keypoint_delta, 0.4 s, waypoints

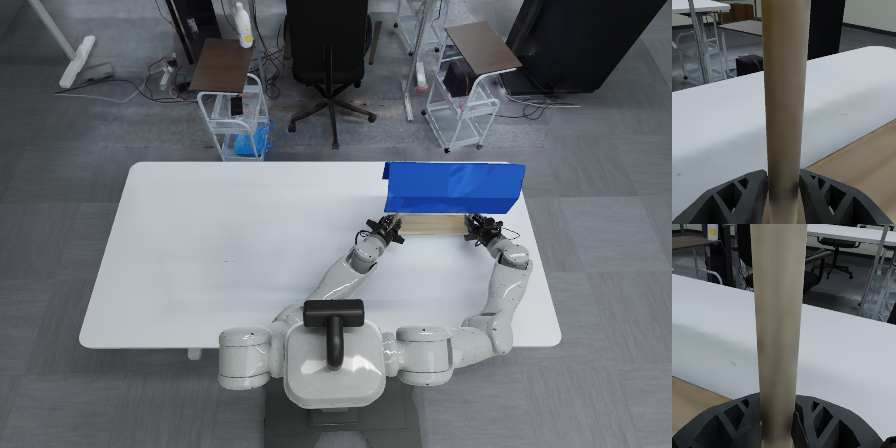R 498 1261 694, -34 34 88, 93 -5 38, 15. L 225 1262 688, 52 34 78, 83 0 -56, 15. Camera 1336, 0 88 47, 100 0 0

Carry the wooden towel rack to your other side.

R502507500513501506485502494 L502506500485501510510501493
